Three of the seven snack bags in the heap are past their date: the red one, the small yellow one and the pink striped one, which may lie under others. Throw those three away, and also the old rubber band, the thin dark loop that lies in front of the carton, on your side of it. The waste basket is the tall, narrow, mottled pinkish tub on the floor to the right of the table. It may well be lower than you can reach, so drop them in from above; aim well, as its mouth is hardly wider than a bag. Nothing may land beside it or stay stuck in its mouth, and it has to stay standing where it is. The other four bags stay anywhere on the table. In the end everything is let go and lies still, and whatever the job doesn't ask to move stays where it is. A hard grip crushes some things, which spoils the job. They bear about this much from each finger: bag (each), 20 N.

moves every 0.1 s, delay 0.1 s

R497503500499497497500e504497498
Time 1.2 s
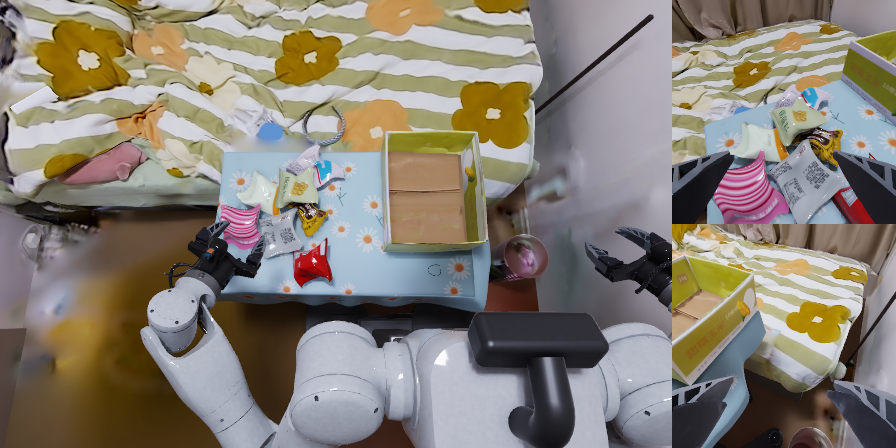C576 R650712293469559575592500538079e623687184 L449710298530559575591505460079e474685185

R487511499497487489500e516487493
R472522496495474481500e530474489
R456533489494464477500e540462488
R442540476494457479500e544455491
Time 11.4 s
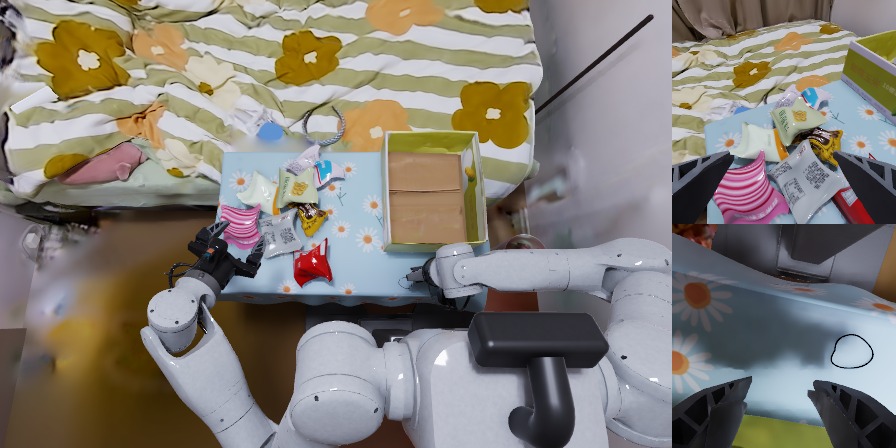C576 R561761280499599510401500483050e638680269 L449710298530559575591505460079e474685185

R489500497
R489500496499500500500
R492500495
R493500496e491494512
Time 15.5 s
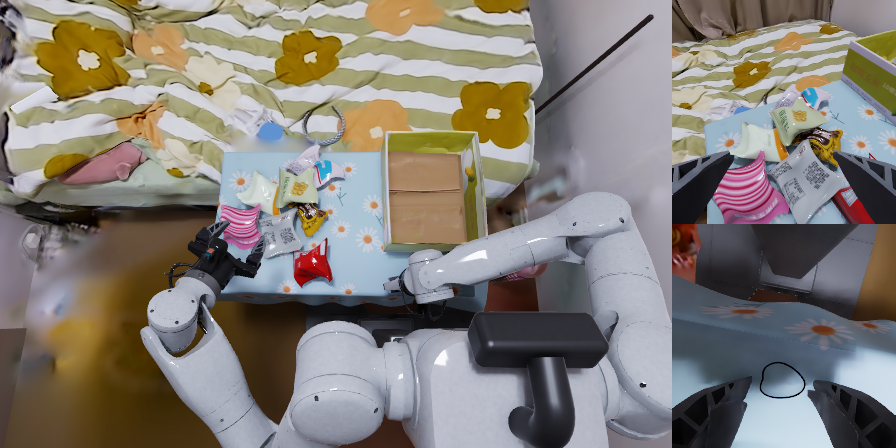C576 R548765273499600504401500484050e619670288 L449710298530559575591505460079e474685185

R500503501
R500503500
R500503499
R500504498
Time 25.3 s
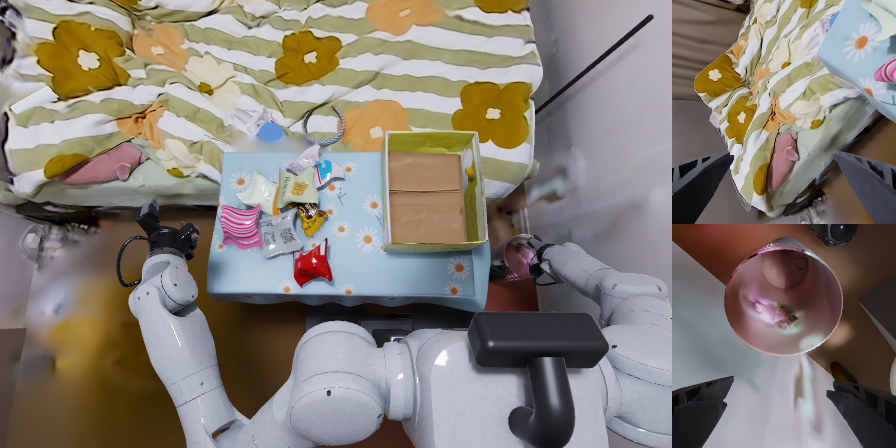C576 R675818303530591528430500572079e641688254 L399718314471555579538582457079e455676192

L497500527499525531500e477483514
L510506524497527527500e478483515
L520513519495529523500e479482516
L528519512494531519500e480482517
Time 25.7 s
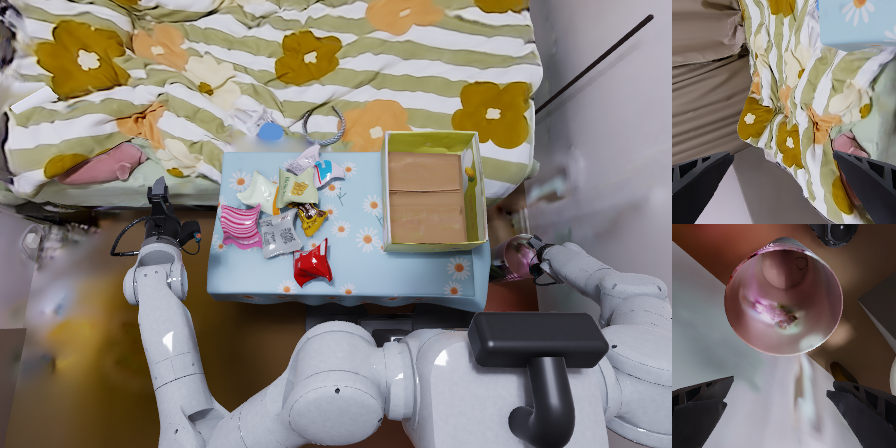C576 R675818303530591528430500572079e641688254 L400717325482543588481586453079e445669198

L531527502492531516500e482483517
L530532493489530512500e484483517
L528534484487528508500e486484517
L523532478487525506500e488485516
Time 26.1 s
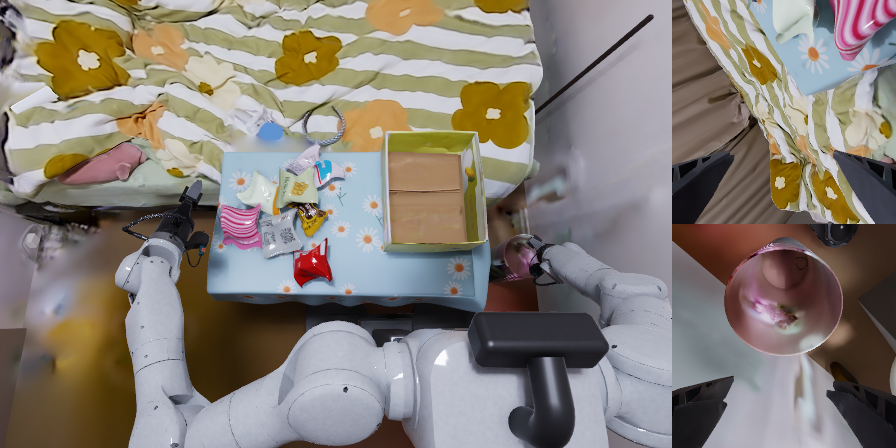C576 R675818303530591528430500572079e641688254 L413727326512553584443573463079e438662205

L518531473486522504500e490486514
L513527471487518502500e491488513
L508522472488514502500e493489511
L505518475489511501500e495491508
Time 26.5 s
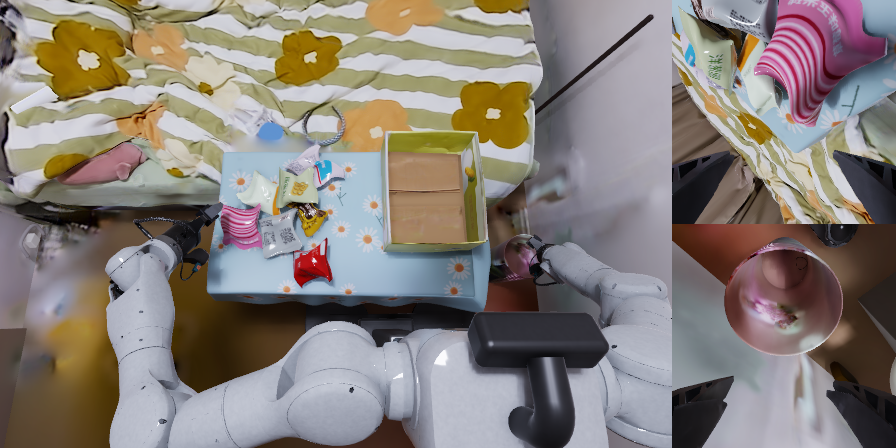C576 R675818303530591528430500572079e641688254 L421738316533567566429564470079e434657211

L503512481492507500500e496494507
L501506489495504500500e498496504
L500503495e499498501
L499502499
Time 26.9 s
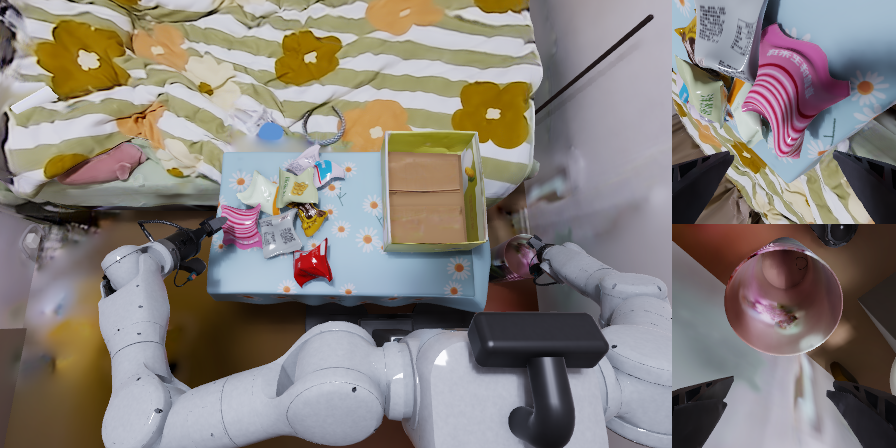C576 R675818303530591528430500572079e641688254 L422742309538574556426561471079e433655213

hold
hold
hold
L500503501501499500500e502504499
L501511505501498500500e504513501
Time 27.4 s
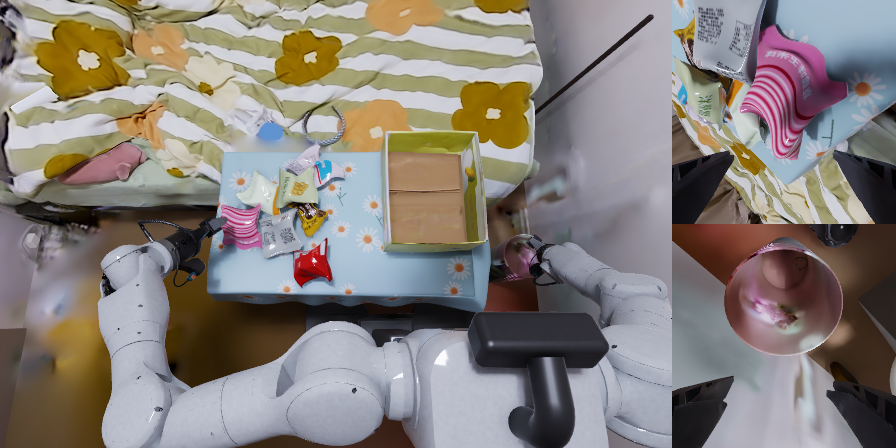C576 R675818303530591528430500572079e641688254 L422742309538574556426560471079e433656214

L503521510502497499500e507522505
L509524517503497498500e508527511
L513522520503498498500e508525513
L511514516e506517511
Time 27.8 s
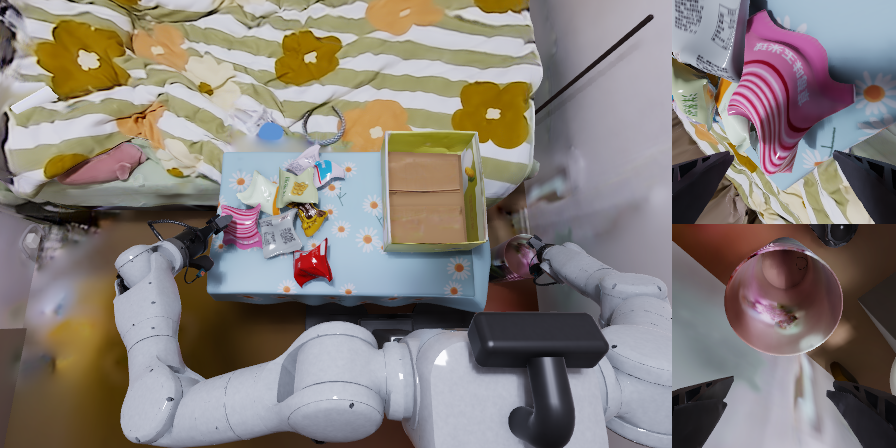C576 R675818303530591528430500572079e641688254 L424750314537572559427562470079e435663216

L505506508e502507506
L501502502
hold
hold
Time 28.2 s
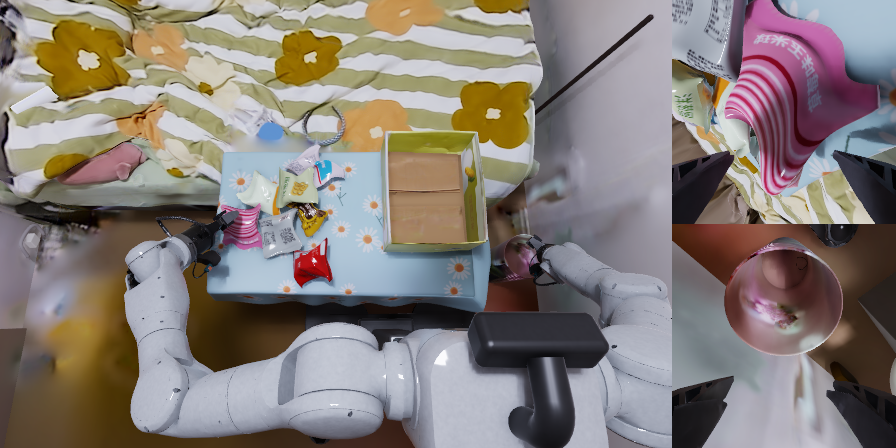C576 R675818303530591528430500572079e641688254 L427753317538571559428563471079e436666218

hold
L500501502
L500503502500499499500
L501503503
L502503502
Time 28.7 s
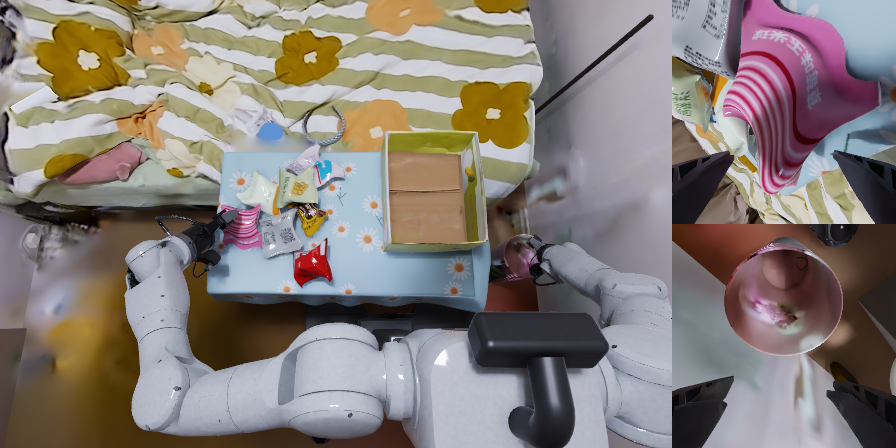C576 R675818303530591528430500572079e641688254 L426753317538571560428563470079e436667219

L502503503
L501503502e498497505
L502503501e497496504
L501503501
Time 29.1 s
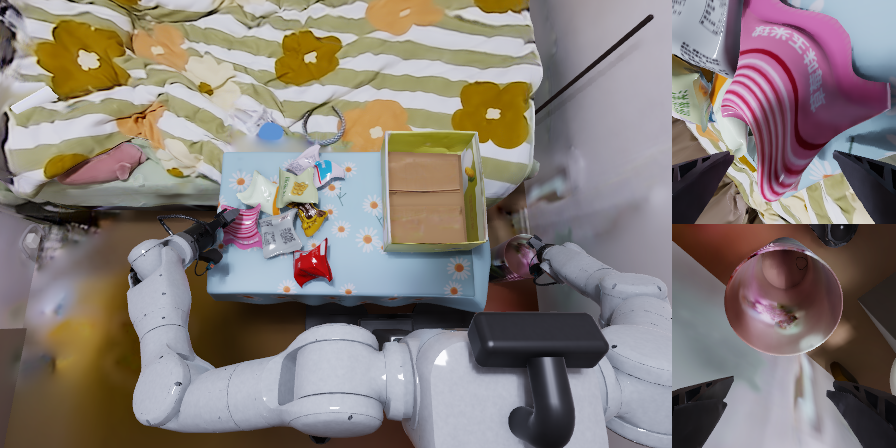C576 R675818303530591528430500572079e641688254 L427754318538570560429564470079e436667220

L502503502
L501501502
L502502502
L502503502
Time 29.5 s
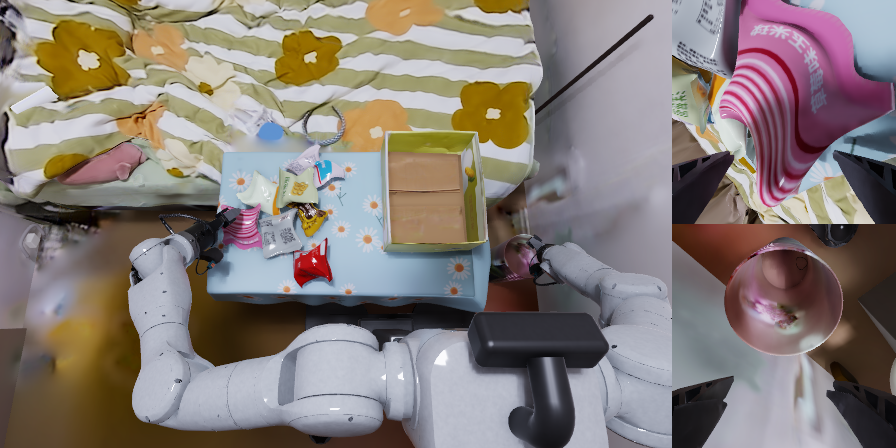C576 R675818303530591528430500572079e641688254 L427755319538571560429563470079e436667221

L502504502
L501503501
hold
Le498497502
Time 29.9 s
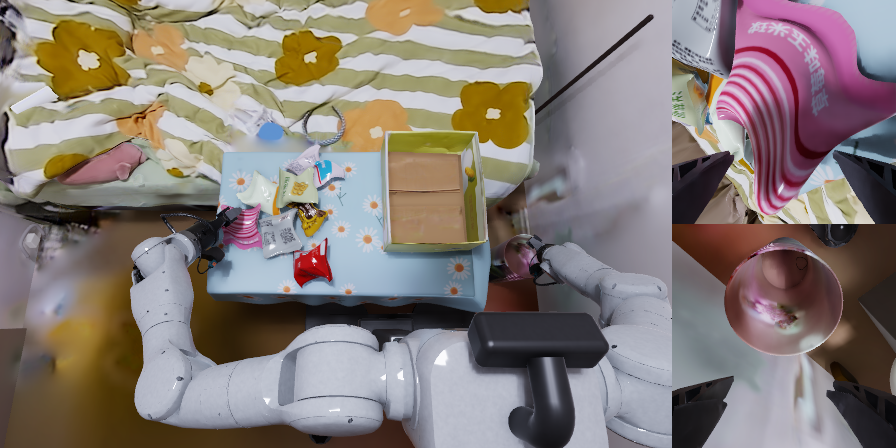C576 R675818303530591528430500572079e641688254 L428756320538571560429563470079e436668222

Le498497502
hold
hold
hold
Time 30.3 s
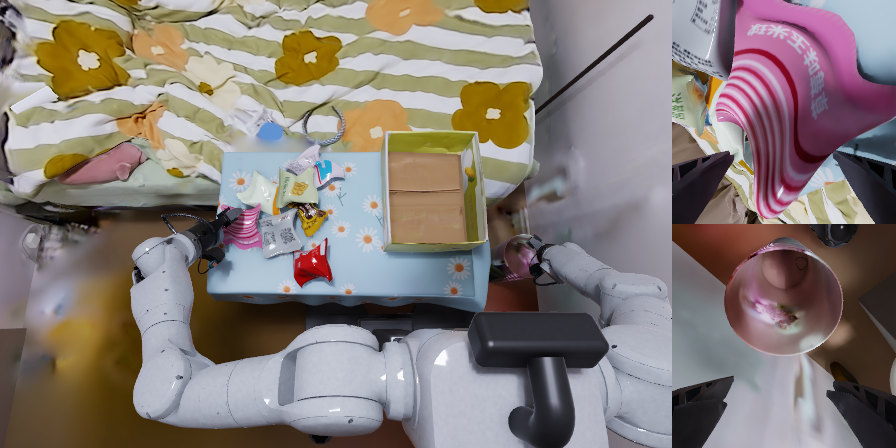C576 R675818303530591528430500572079e641688254 L428756319538571560429563470079e436667222

L500499501501500499495
L500499501501500499495
L500501500500500500491
L500500500500500500491
L500500500500500500491
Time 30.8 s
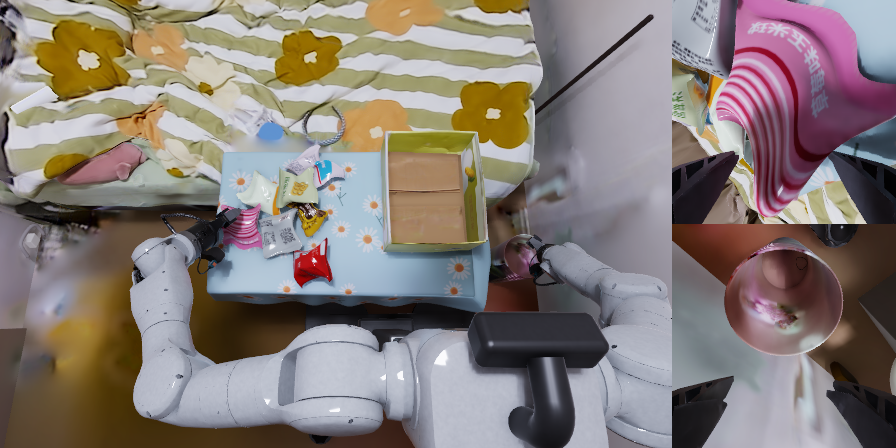C576 R675818303530591528430500572079e641688254 L428756320538570560429564470069e436667222

L500500500500500500491
L501500499500500500491
L501501499500500500491
L500501499499500500491
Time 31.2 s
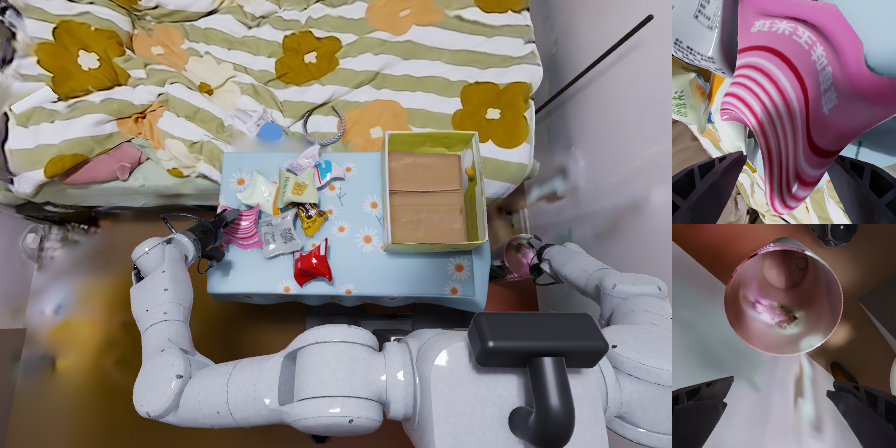C576 R675818303530591528430500572079e641688254 L428756320538570561429564471056e436667222

L499501499499500500491
L499502498499500500491
L499502498500500500491
L500502498500500501491
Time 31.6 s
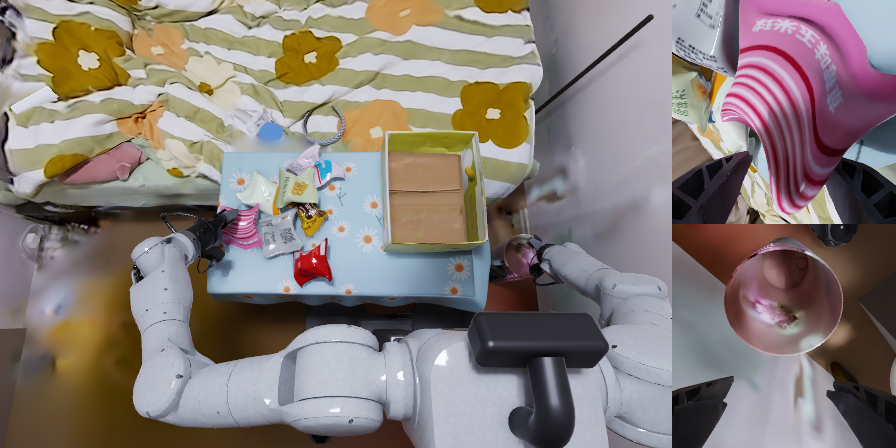C576 R675818303530591528430500572079e641688254 L428755320539570561429564471048e436667222

L500502498499500501491
L500502498499500500495
L500502498499500500495
L500502498499500500495
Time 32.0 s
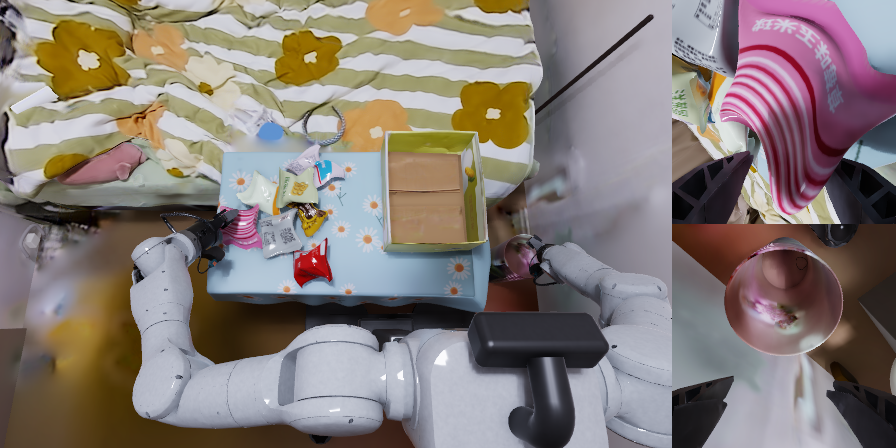C576 R675818303530591528430500572079e641688254 L428756320538570561429564471048e436667222

L500502498500500500506
L500502498
L500502498
L500502498
L500502498
L500502498
L500502498
R489482506501492503500 L504480499500502500500
R477464512503485505500 L507458499500503500500
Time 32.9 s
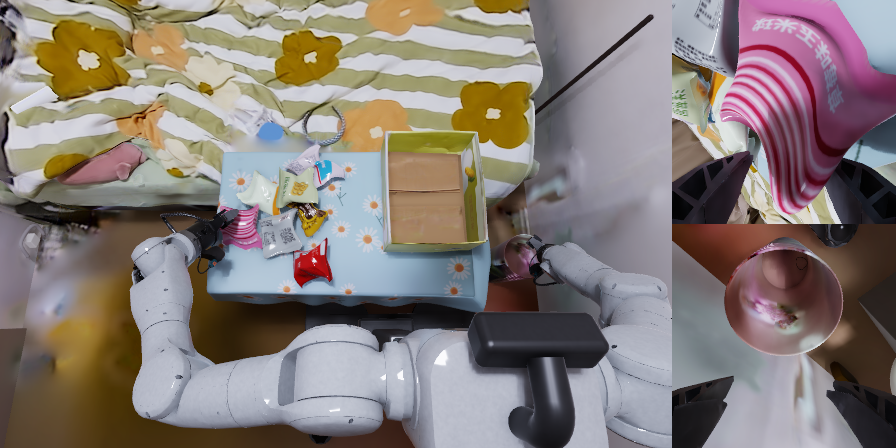C576 R674817304528591529428500570079e643686253 L428755319538570560429564471048e436666221

R477454515504483505500 L522450504502509499500
R473454515503482506500 L535456503503514498500
R473454516503482506500 L544462503504517498500
R475454516504483505500 L548464505505519498500e493477506
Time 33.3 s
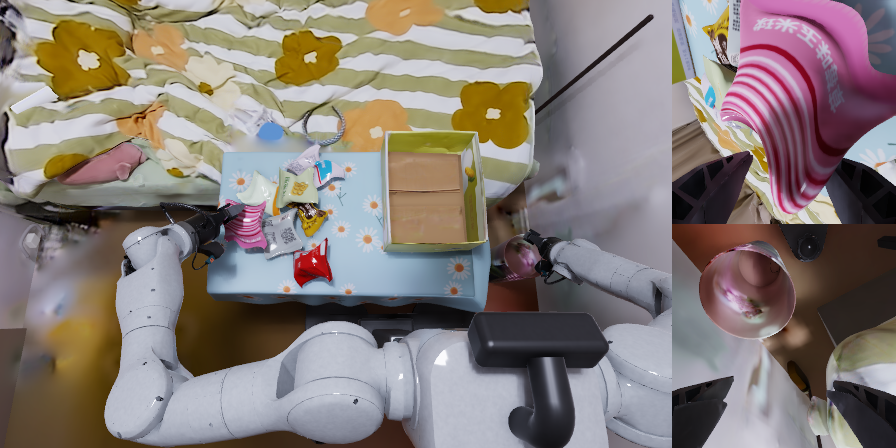C576 R663800309513592538413491549079e658670251 L438738319547569555426565482048e432655218

R474455516504483505500 L551464505505520497500e493478511
R474456515504483505500 L550465504504520498500
R475454516504483505500 L550466503504520498500
R475454515504482506500 L551464505505520497500
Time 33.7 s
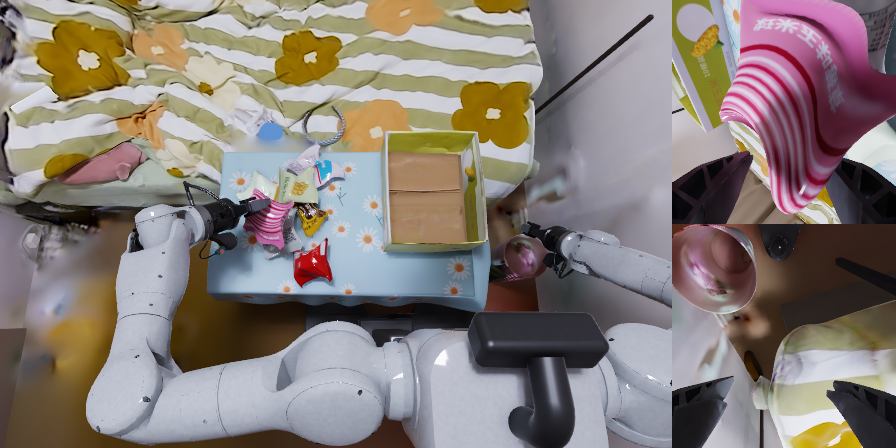C576 R652782315495590544404483524079e666657247 L458725320563565543426567506048e430648222

R475453517504483505500 L550465504504519497500
R476453517504484505500 L550464504504519498500
R474453519504483506500 L550464504505520498500
R476454518504483505500 L550464503505520497500
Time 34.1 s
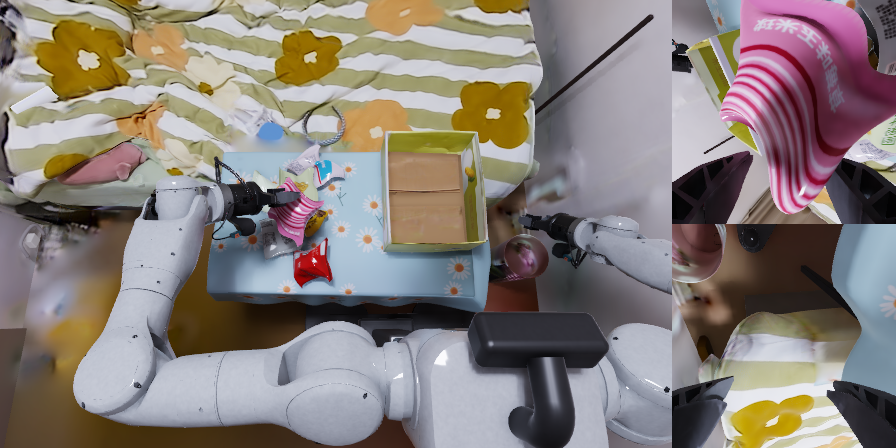C576 R640765320476587543403475497079e669648242 L478712321574561527433568530048e428641230

R487471513504491502500 L530478501503512498500
R498489507 L510492500501504499500
R501498500 L502497501
L502497501
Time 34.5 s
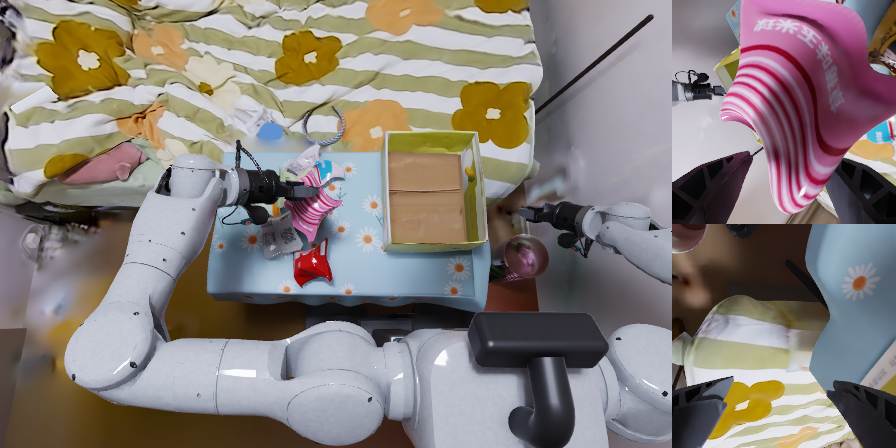C576 R635756324469585543405472486079e670645241 L487705322578559518439568541048e428635237

L502497500
L502498500
L502498500
L501498500
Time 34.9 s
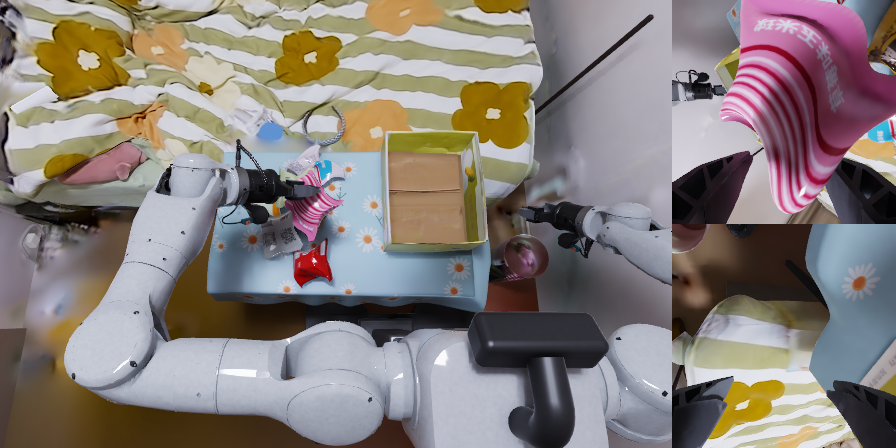C576 R636755324469585543405472486079e670645241 L487705322579559518439568541048e428635237

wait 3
R489488506502493505500
R477477511504487509500
R477472515506487510500
R475472515506486510500
R475473515506486510500
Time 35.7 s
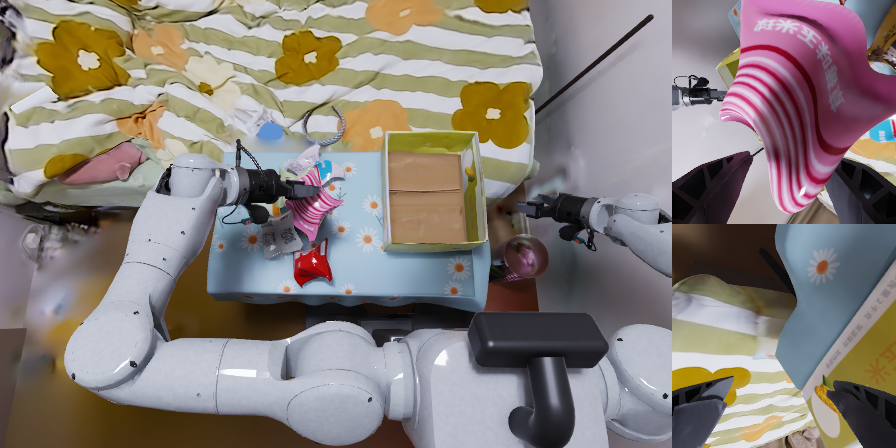C576 R627746327451577541414462467079e670645242 L488704322579559518440568541048e428635237

R475473516506486510500
R475473515506486509500
R474472516506487510500
R474472516505486510500
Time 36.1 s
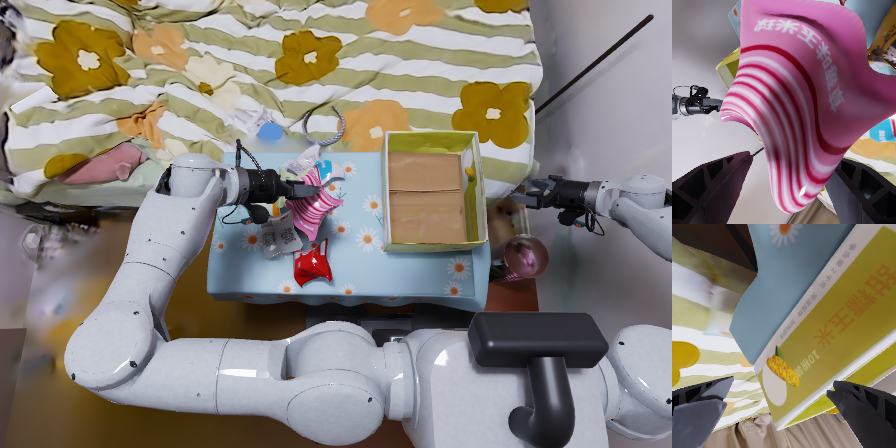C576 R616735332432565534429454447079e668646247 L488704322579559518440568541048e428635237

R475473515505486510500
R474472516506486510500
R474473515506486510500
R484483511504492506500
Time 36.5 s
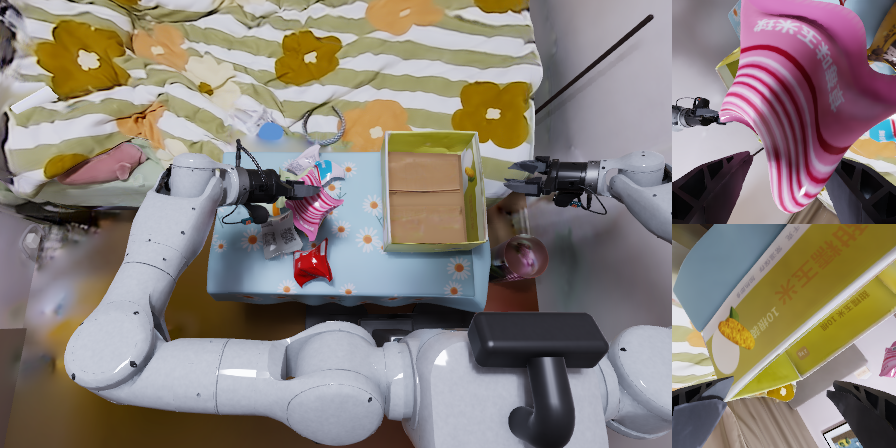C576 R605723337417551522450449430079e665649254 L488704322579559518440568541048e428635237

R495496506
hold
hold
hold
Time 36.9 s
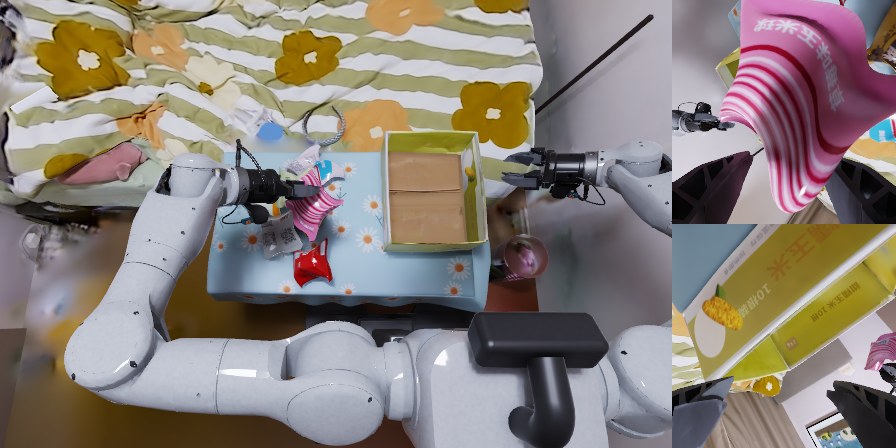C576 R603721339415548520454450427079e663650259 L488704322579559518440568541048e428635237

R491499502499500501500e498501504
R467496505497498504500e492504513
R435491508494496509500e483507527
R407485506492493511500e473508539
R390482497489490511500e465507545
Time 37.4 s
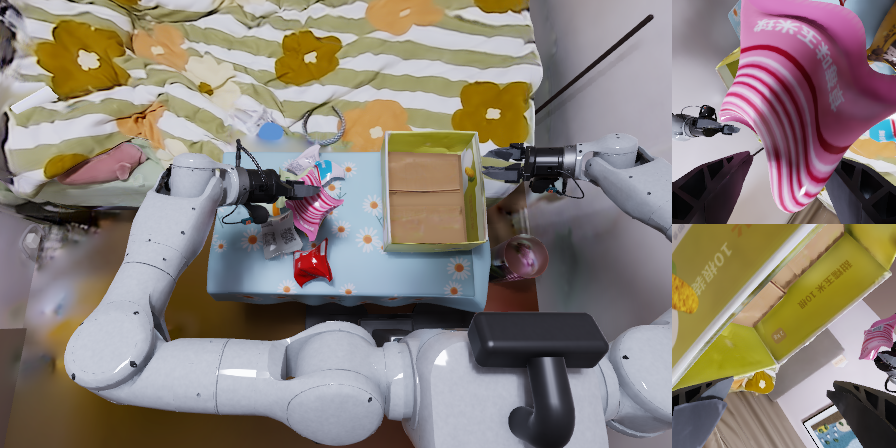C576 R585718342410542515461441429079e658652266 L488704322579559518440568541048e428635237

R381478486487487510500e457504548
R381478472486485507500e451499547
R388479461486484504500e448495542
R403483453487484500500e449492535
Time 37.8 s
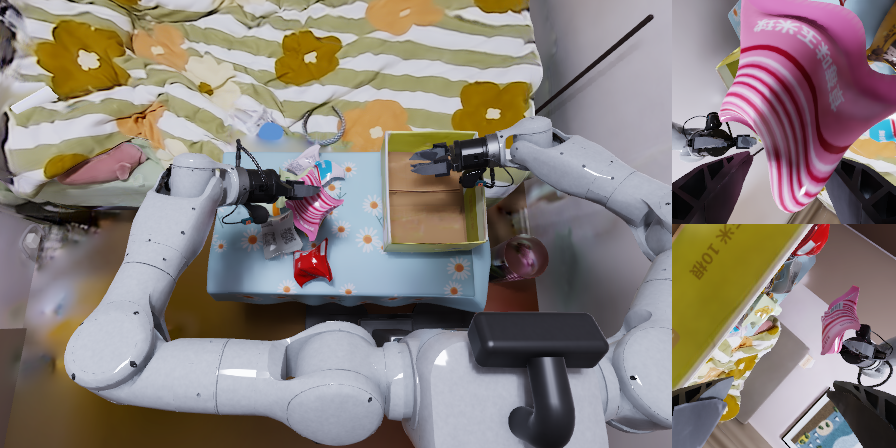C576 R538709336405530493481424438079e642653283 L488704322579559518440568541048e428635237

R423488452489485498500e454491527
R445491458492488498500e463491518
R469497473495493498500e478494510
R488500488498497498500e491497504
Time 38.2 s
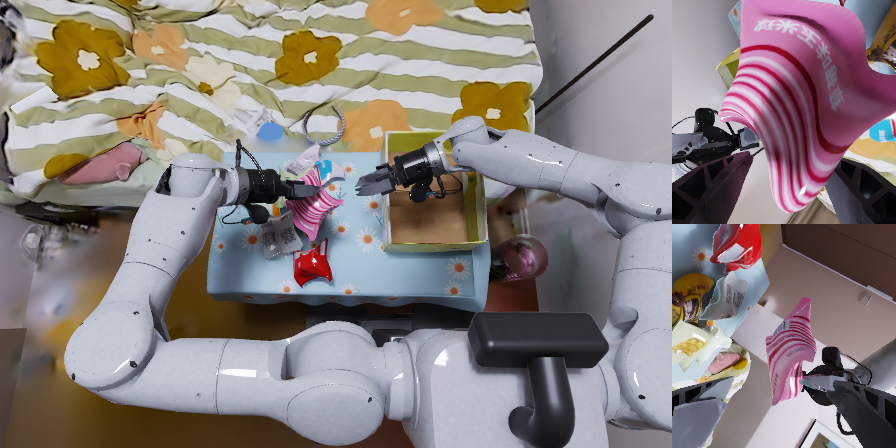C576 R509704319409529471490416447079e625650294 L488704322579559518440568541047e428635237

R498501497
hold
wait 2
R482507494e487506503
R449518483502499498500e465518505
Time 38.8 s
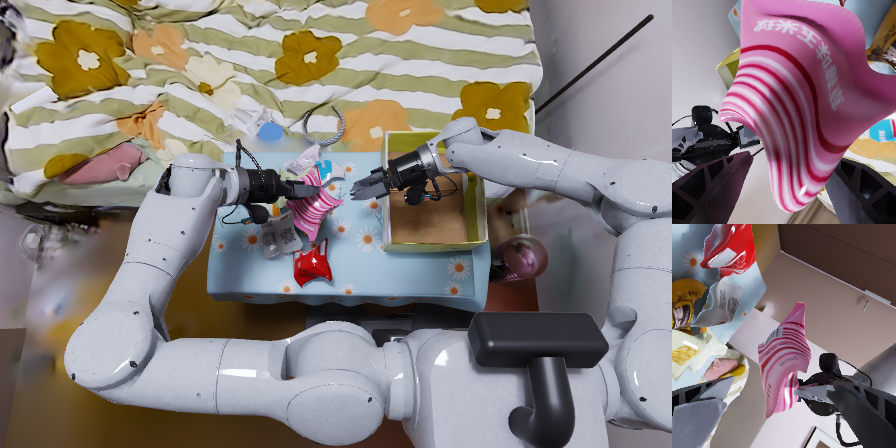C576 R507705318409530470489416447079e622650295 L488704322579559518440568541047e428635237

R440520475e458521504
R466507482e477512501
R492503496
R500500502
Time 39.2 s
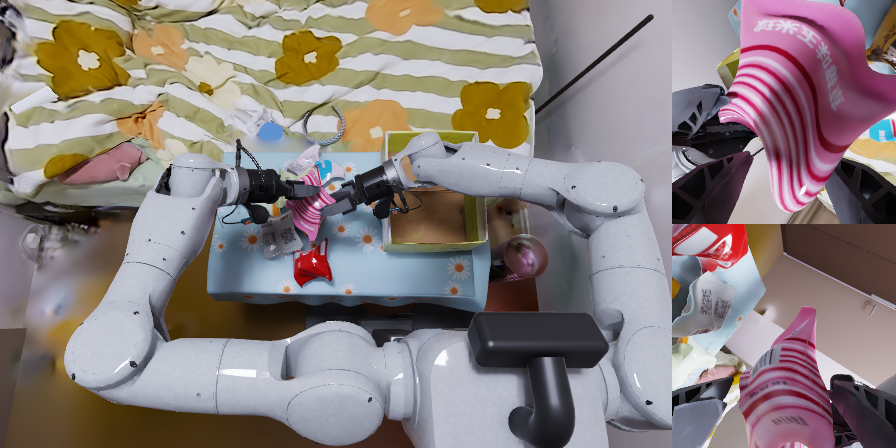C576 R491710311411532469489417446079e611655296 L488704322579559518440568541047e428635237

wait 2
R499500501
R497501500
R496501500
R495501498
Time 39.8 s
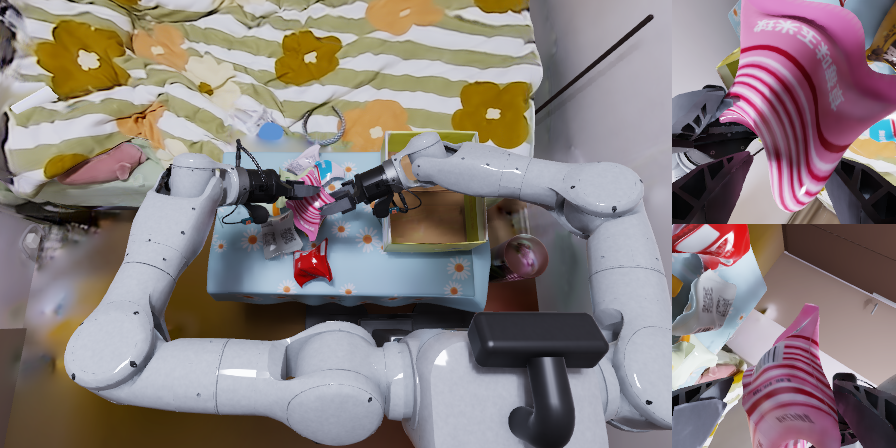C576 R490710311410532469489417446079e611655296 L488704322579559518440568541047e428635237

R496501499
R497501499
R497501499
R496501499
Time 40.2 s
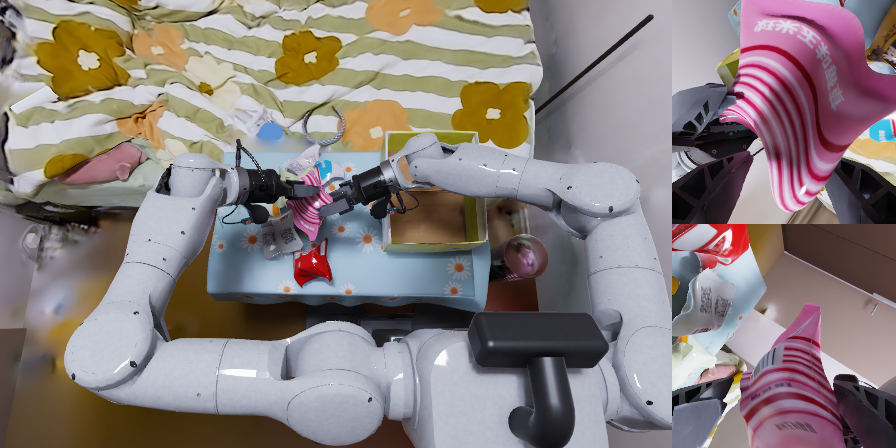C576 R489711311410532469489417446079e610656296 L488704322579559518440568541047e428635237

R496501499
R497501499
R496501499
R496501498
